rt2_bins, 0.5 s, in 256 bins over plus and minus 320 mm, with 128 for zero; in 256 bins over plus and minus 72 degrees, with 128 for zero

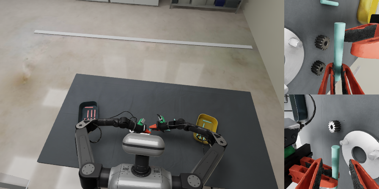R 411 -57 133, 2 81 -58, 0 -58 -82, 36. L 376 -34 126, -1 -82 -58, -1 -58 82, 8. Camera -107 -3 1363, 56 4 -83, 9 -100 2

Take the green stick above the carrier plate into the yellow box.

0 128 129 127 128 128 128 161 128 128 128 128 128 128 255
